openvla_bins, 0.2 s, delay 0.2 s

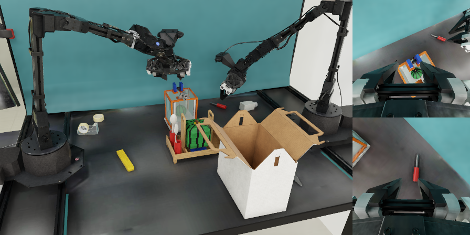R 200 -93 1293, -43 64 64, 52 -41 75, 34. L -11 -151 1147, 19 31 93, 97 6 -22, 48. Camera 627, 0 -87 -49

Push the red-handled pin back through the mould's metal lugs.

128 128 128 128 127 128 146 131 127 129 110 110 119 202
